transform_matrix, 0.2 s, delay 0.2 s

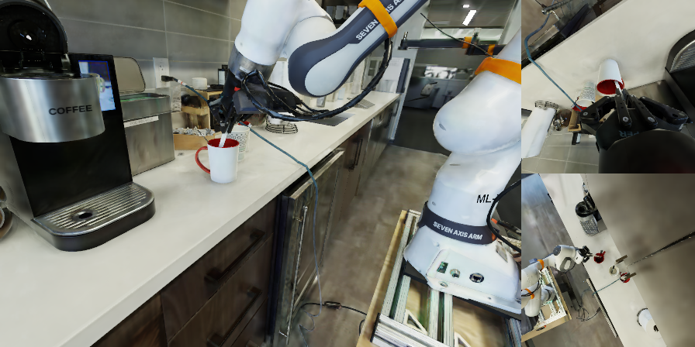R 516 139 173, 51 -21 -83, 41 91 2, 12. Camera 85 642 342, 49 -77 -40, -83 -56 6
matrix: -0.756 0.407 0.513 0.516 0.348 0.913 -0.212 0.139 -0.554 0.018 -0.832 0.173; gripper: 0.012

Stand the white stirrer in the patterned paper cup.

matrix: -0.831 0.407 0.380 0.511 0.371 0.914 -0.166 0.118 -0.415 0.003 -0.910 0.274; gripper: 0.000
